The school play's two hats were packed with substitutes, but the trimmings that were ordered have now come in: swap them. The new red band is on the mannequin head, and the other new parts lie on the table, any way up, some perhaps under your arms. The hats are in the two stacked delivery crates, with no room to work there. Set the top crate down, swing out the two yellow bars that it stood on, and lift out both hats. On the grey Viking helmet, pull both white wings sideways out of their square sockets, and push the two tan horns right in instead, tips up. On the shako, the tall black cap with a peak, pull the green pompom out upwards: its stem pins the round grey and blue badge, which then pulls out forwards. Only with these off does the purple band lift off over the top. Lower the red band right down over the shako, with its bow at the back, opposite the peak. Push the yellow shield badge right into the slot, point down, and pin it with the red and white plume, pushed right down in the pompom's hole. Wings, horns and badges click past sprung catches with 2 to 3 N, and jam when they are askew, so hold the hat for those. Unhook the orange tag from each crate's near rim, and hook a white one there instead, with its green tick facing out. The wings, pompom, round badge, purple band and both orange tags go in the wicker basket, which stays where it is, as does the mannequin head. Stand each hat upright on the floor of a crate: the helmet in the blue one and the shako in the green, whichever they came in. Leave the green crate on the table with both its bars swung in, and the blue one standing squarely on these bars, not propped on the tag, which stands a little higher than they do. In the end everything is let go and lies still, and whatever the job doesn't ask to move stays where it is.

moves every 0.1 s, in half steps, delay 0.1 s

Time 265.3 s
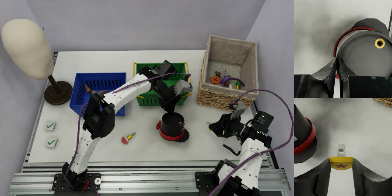C558 R569706345447549569584534542033 L528709361565573478508465407006

R410462438512436516490 L506462468491510490495
R425466449509452516490 L509462474492508491495
R432468454508458517490 L507464475492508491495
R437470460506466519490 L507466478495506491495
R443470463503468519490 L507474483496504493495
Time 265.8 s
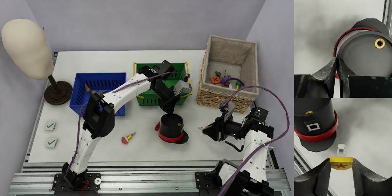C558 R559702339428547551568531567033 L528707358565571473504461408006

R447472467503472519490 L503482489
R456474472500480518490 L500486494
R460476477500484518490 L499486499
R460478479500488518490 L501488501
R459478481500488518490 L501488501
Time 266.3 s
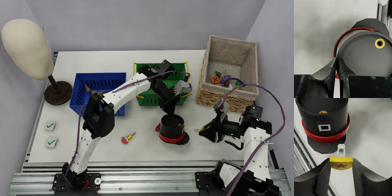C558 R554701336422546542558529576033 L528706357566569470502459409006

R457478482500488518490 L501488501
R461480484499490520490 L500488503
R468482486498492518490 L500490503
R474486486495496518490 L500494503
R478486485495496518490
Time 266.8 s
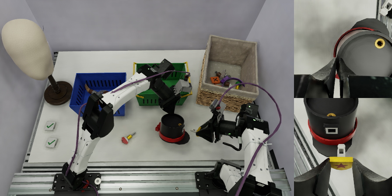C558 R551700335419545538553529580033 L528704357567569471502460408006

R480486486496498517490 L500504503
R480488483496498517490 L500504503
R481488485496498517490 L500504503
R481490485496496517490 L501504501
R484494485495498512490 L501504501
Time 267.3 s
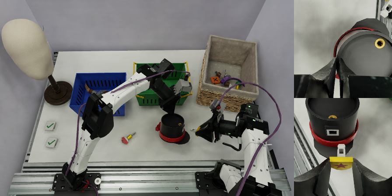C558 R550698335418542538553529580033 L528704357567569471502460408006

R488498487495498510490 L501504501
R493502490494498505490 L500504503
R496502493 L500504503
R500504497 L500504503
L501504501
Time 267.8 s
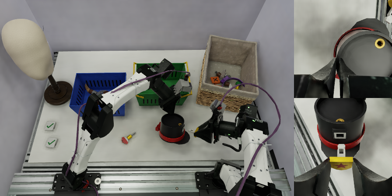C558 R548697334415538537550534580033 L528704357567569471502460408006

L501504501
L500504503
L500504503
L500504503
L501504501
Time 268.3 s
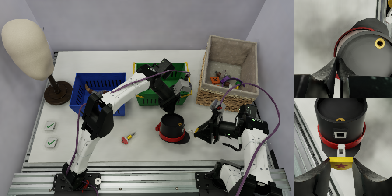C558 R548698334415539536550534580033 L528704357567569471502460408005

R494502503 L501504501
R488502505499502499490
R483502508
R484502512497506500490 L500504503
R491504516496508498490 L500504503
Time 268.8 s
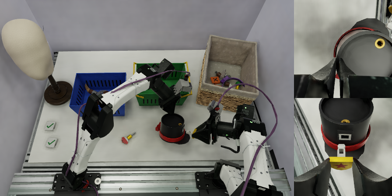C558 R545698333414538534547535581033 L528704357567569471502460408005

R493506519496508498490
R500506518496508496490
R505506517499508493490
R509506516502508493490
R511506515502508493490
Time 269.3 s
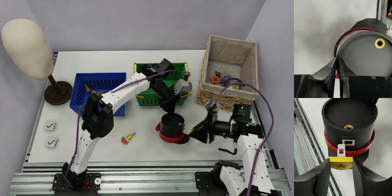C558 R543698333413537533547538580033 L528704357567569472502460408005

R509506513502508493490
R509506510502506493490
R507506510502506493490
R501506510502504496490
R497506508
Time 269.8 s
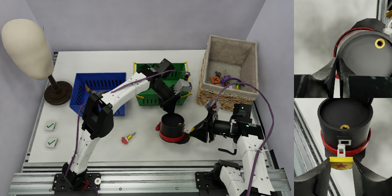C558 R544698334415539536550537579033 L528704357567569472502460408005

R494504505
R495500507
R495500507
R494500505
R493502504
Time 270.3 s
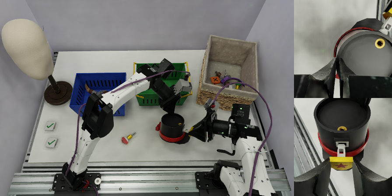C558 R543699335415539536551537578033 L528704357567569472502460408005

R494500503
R497498503
hold
hold
hold
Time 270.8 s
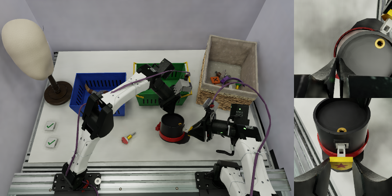C558 R542699336416539537551536578033 L528704357567569472502460408005

R494500505503498500490
R491500508506496500490
R482502513506498500490
R474504516
R472506520504500504490
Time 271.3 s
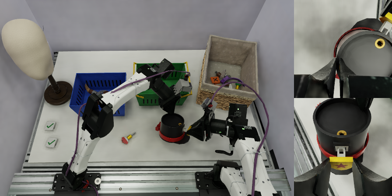C558 R541700337415539536550534580033 L528704357567569472502460408005

R475506520504500507490
R479506519502502509490 L503496500
R483504518503502506490 L503496500
R485504516505500506490 L503494500
R486506518505500506490 L503494500
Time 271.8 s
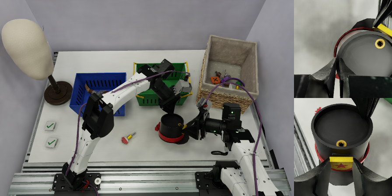C558 R536702339414536536548534581033 L528705357566570472503460408005

R486506518507500507490 L503494497
R485506516507498507490 L504492496
R488502514507498505490 L509490492
R491498508505498503490 L511488488495502494495
R494498505 L514488485495502494495
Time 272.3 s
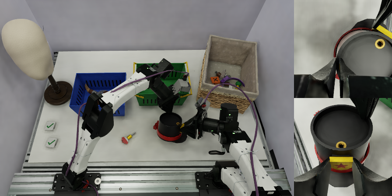C558 R535703341413533538548534581033 L526706359565572474505463407005

R496498504 L514488485495504494495
R496496504 L514488485495504494495
R496496504 L514488485495502494495
R496496504 L514488485495502494495
R496496504 L514488485495502494495
R496496504 L514488485495502494495
R496496504 L514488485495502494495
R496496504 L514488485495502494495
R496496504 L514488485495502494495
R496496504 L514488485495502494495
R500492500503498497490 L512488486495502494495
R504488496500498494490 L514488485495502494495
R508482491495500491490 L514488485495502494495
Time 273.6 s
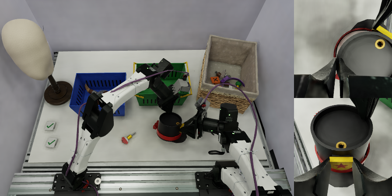C558 R534704341413533538548535581033 L526706359565572474505462407005

R512478486492500488490 L512488486495502494495
R509482489495500491520 L512490489497504494495
R507488493499500493520 L507492493
R504492496502498496519 L506496497
R504492499 L495502507
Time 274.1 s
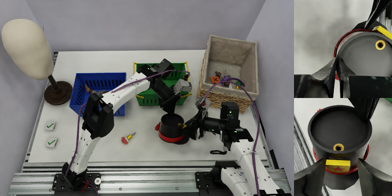C558 R535702340415537536550537579051 L528704357567568470502459409006

R504490502 L492502509
R504490502 L492502509
R504492502 L492504509
R514490498 L491504511504498504495
R526486493 L490506509504498504495
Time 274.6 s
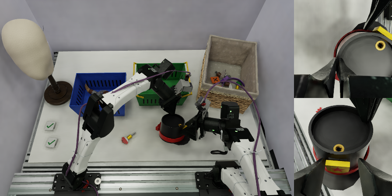C558 R535701339415538536549535580052 L529704356568567470501459409006

R532484488 L488508508503498506495
R531486480 L484512506501498507495
R514490477497494503500 L459500505504496507495
R505496479497494503500 L433484503505496506495
R495498483498492504500 L407474498507492505495
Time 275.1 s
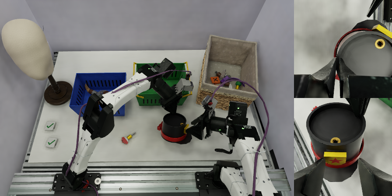C558 R542699339417540539553533578052 L530703356568566470500459409005

R494498487497494505500 L393460497511490501495
R493494490498496507500 L391452504513488496495
R485496492500492503500 L395464506514486495495
R475500493502486496500 L399486502511484498495
R469506495503484492500 L397508493507482502495
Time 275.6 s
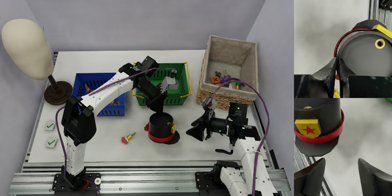C558 R541699338416540537550533580052 L513695353571566476505462408005

R463510501505480485500 L397514487505480503495
R467516511510484478500 L399512489507478502495
R468516518511484474500 L400508487507478502495
R466518522514486471500 L400508487507476502495
R466518525517488471500 L400512485505474503495
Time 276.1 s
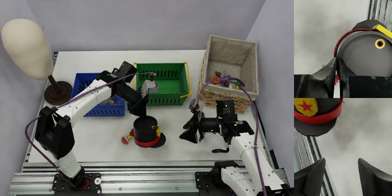C558 R533701334414546521537529588052 L496695349574566485515463408005

R467520527517488471500 L400518482503472503495
R467518527518488473495 L399522477501472504495
R467518529520486471495 L401522476500470506495
R466516528520484471500 L402524475500470506495
R466516528523484472500 L401526471497470505495
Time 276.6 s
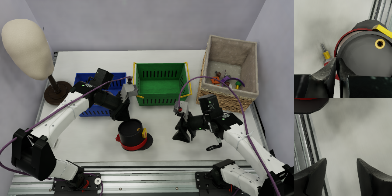C558 R525705334419558510526521594048 L479694344576565500529466410005

R466518528521484473500 L398530468495470507495
R466518525521484473500 L400534463491472508495
R465518524520484471494 L400540461488474508495
R463518522520482471494 L402544456484476506495
R465518521520482471495 L402548454481478506495
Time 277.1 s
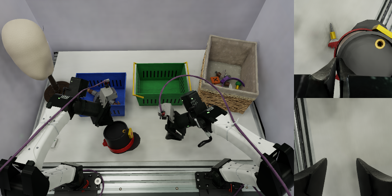C558 R516707335428569502513510599045 L461693341575564517546468417005

R468522518517482471500 L402544454481480506495
R471524515516482470500 L405540451481482503495
R471524513516482470500 L406536450483484502495
R471524513516482470500 L409532453483486499495
R472522511516480470500 L412528456483490499495
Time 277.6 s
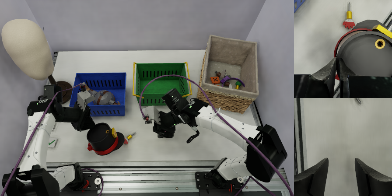C558 R508710336438579496497503600042 L442696339569566529562468428005

R472522511516482470500 L417522461483492496495
R472522511517480468494 L423512483485494495495
R473524508517480468494 L427500506490496495495
R475524509517480468500 L435496518490498495495
R474524510516478467500 L447496531489498494495
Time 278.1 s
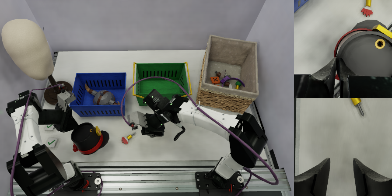C558 R499713337451587493481498598037 L424698341565567535569467435005

R474524510516476467500 L457496542489498494495
R477522510514478468500 L471496539486498494495
R475526509517476466500 L478498541486498494495
R471528507518472460500 L486500545485498492495
R463530506521468457500 L494504527485498492495
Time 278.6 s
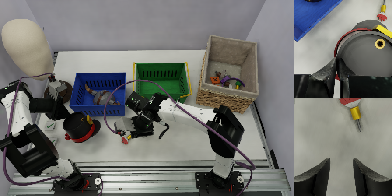C558 R490716338466594491465496594037 L415695353564567537570469436005

R463534506519466456500 L504508507485498492495
R488526505516476464500 L506510486485498492495
R498522507516478464500 L508510479485498492495
R504518507515482465500 L508510479486498494495
R495516510514482468500 L508510479486498494495
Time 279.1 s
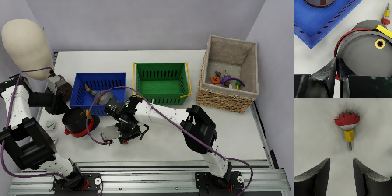C558 R480721338483598493448497585037 L413695357564567537570468436005

R498520504513484472500 L507510481486498494495
R511522501511486474500 L507510481486498494495
R515516502510490478500 L505510485489500494495
R511514506510492481500 L503508489492500497495
R508516506511492482500 L502506493
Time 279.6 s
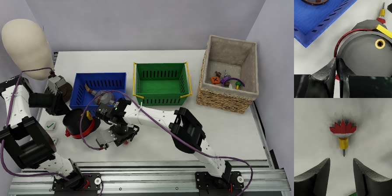C558 R476724339493600496440499580037 L414695355566567534569463438005

R507518505511492482500 L502504496
R507520502510492481500 L497504497
R508514503509494484500 L497504497
R511510503509496486500 L499504499
R518504502508498488500 L500504497
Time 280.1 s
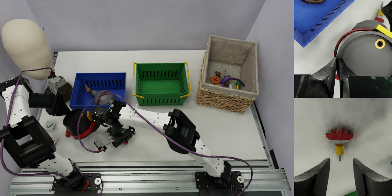C558 R474727339497600497436501577037 L415695355566567533569462439005

R518502502508498491500
R517502504508500491500
R517502504508500491500
R517502501505500490500
R513502499503500492500
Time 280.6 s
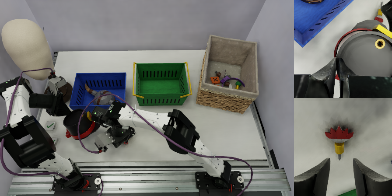C558 R475727339499600499436500577037 L415696355567567533569461439005

R511504498
R507504499
R503504500
R501504499
R501504499
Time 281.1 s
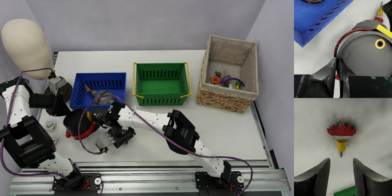C558 R476727339502600501435501576037 L415696355567567533569462439005

R501504499
R500504500
R500504500
R500504500
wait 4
R492512494500502503500
R485524489500504506500
R485534489501504507500
R482538492501504507500
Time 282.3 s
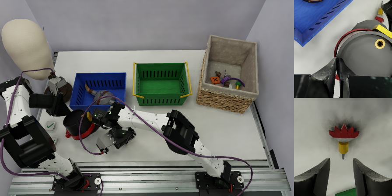C558 R477729339504600500436502577037 L415696355566567533569462439005

R479532495502502509500
R477524499501500510500
R479520500502500509500
R480518499501500507500
R482512498501500507500
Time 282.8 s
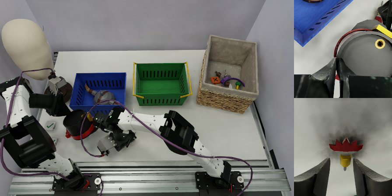C558 R477734338503600500437502578037 L415696355566567533569462439005

R485510498501500507500
R486506496500500506500
R486502496500500506500
R485502498500500506500
R485502498501498507500
R485502498500498506490
R487502498500498506490
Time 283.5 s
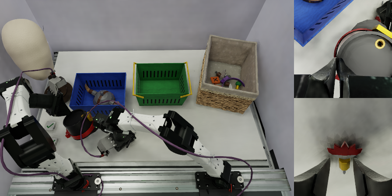C558 R476735338503600501437501578035 L415696355566567533569462439005

R490502495498498504493
R492502497
R493502498
R493502498
R493502498500500503473
R493502498500500503473
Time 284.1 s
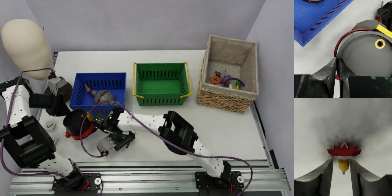C558 R476735338502600501437501578023 L415696355566567533569462439005

R494502500500500503482
R494502503500500503486
R494502503500500503486
R494502503500500503486
R494476503
R496452501
R484432501495504512490
R477412499492506518490
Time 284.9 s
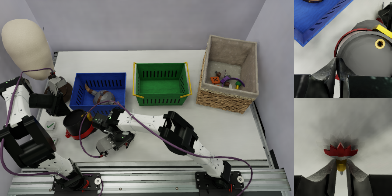C558 R474735337499600499437500578015 L415696355566567533569462439005

R475396496486510526490
R475382493480514531490
R492392497484514525490
R489378497483518529490
R483370496481520530490
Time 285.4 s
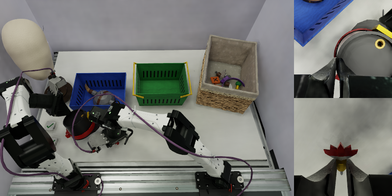C558 R465727335483598490439498579015 L415696355566567533569462439005

R487384498484516525490
R483378493483516529490
R488376489479518530490
R496386490482516524490
R486372491483518532490
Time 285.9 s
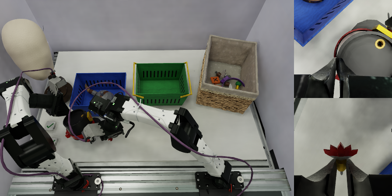C558 R459716334466592481446498584015 L415696355566567533569462439005

R478362490481518536490
R483374493484518533490
R478366496484518536490 L509510489507498499495
R475362493484518539490 L518518476513496499495
R478368496484516536490 L521520473514496498495
